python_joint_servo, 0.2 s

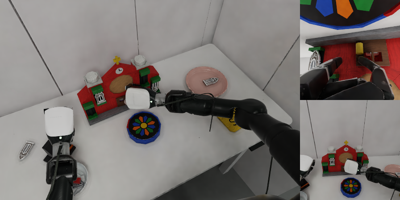R joints -47 -24 65 27 -86 -3 -4, 618 -62 65, 74 -21 -64, 27 96 -1, 33, tips -9 122 177, -7 177 178, -9 118 108, -35 125 113, -59 129 105. L joints -23 29 -24 7 68 5 -2, 598 210 127, 63 -7 -77, 68 -42 60, 8, tips 6 134 177, 6 164 175, 12 122 112, 39 125 116, 64 129 106. Camera 92 140 789, 53 -28 -80, -46 -89 0
right.servo_j([-0.827, -0.427, 1.136, 0.467, -1.495, -0.054, -0.071])
right.gripper.move(0.033)
right.move_thumb(-0.009, 0.122, 0.177)
right.move_index(-0.007, 0.177, 0.178)
right.move_middle(-0.009, 0.118, 0.108)
right.move_ring(-0.035, 0.125, 0.113)
right.move_little(-0.059, 0.129, 0.105)
left.servo_j([-0.401, 0.515, -0.426, 0.114, 1.185, 0.093, -0.039])
left.gripper.move(0.008)
left.move_thumb(0.006, 0.134, 0.177)
left.move_index(0.006, 0.164, 0.175)
left.move_middle(0.012, 0.122, 0.112)
left.move_ring(0.039, 0.125, 0.116)
left.move_little(0.064, 0.129, 0.106)

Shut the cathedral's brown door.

right.servo_j([-0.847, -0.412, 1.126, 0.531, -1.481, -0.069, -0.111])
right.gripper.move(0.030)
left.gripper.move(0.006)
left.move_index(0.006, 0.165, 0.175)
